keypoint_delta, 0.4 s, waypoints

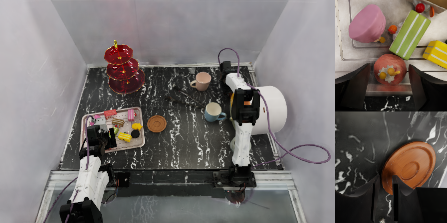R 367 932 668, 38 86 33, 91 -41 1, 20. L -342 923 360, -12 75 65, 99 0 17, 61. Camera 953, -2 86 51, 100 2 0

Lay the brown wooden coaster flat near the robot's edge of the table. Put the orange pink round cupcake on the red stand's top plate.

R499508500516492499480508499 L500500500440500489561500510
